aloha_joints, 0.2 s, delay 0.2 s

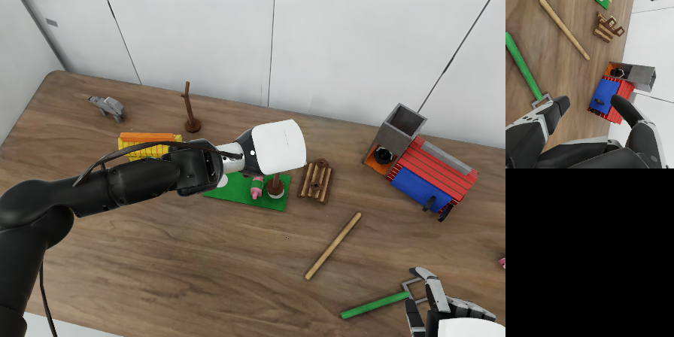R joints 24 -23 -2 -42 -63 6 -2, 328 -260 173, 73 19 -65, 64 14 76, 46, tips -10 121 180, -8 189 174, -12 129 110, -34 125 105, -51 127 109. L joints -61 28 -64 6 51 -3 -21, 529 -15 121, 24 5 -97, 22 -98 1, 12, tips 50 141 168, 46 173 161, 41 132 105, 62 129 97, 78 128 96. Camera 169 -42 764, 46 10 -88, 22 -98 0
[-1.061, 0.491, -1.118, 0.102, 0.895, -0.060, -0.374, 0.11, 0.050, 0.141, 0.168, 0.046, 0.173, 0.161, 0.041, 0.132, 0.105, 0.062, 0.129, 0.097, 0.078, 0.128, 0.096, 0.423, -0.399, -0.034, -0.727, -1.098, 0.108, -0.043, 0.46, -0.010, 0.121, 0.180, -0.008, 0.189, 0.174, -0.012, 0.129, 0.110, -0.034, 0.125, 0.105, -0.051, 0.127, 0.109]

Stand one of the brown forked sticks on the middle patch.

[-1.033, 0.493, -1.119, 0.100, 0.926, -0.050, -0.337, 0.00, 0.050, 0.140, 0.168, 0.046, 0.173, 0.161, 0.041, 0.132, 0.105, 0.062, 0.129, 0.097, 0.078, 0.128, 0.096, 0.423, -0.399, -0.034, -0.727, -1.098, 0.108, -0.043, 0.49, -0.010, 0.122, 0.180, -0.008, 0.188, 0.174, -0.012, 0.129, 0.110, -0.034, 0.125, 0.105, -0.051, 0.127, 0.109]
